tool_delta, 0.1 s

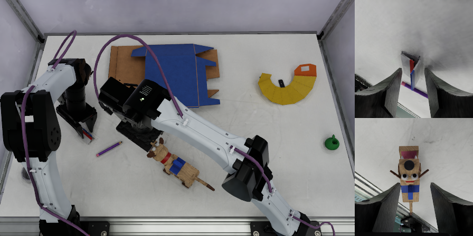R -77 711 268, -14 98 16, 56 -6 83, 48. L -326 850 348, -23 93 -29, 59 37 71, 35. Camera 869, -1 91 42, 100 1 0

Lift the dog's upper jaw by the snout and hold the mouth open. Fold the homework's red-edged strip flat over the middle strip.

R513491495506508503501 L502496502504500499501
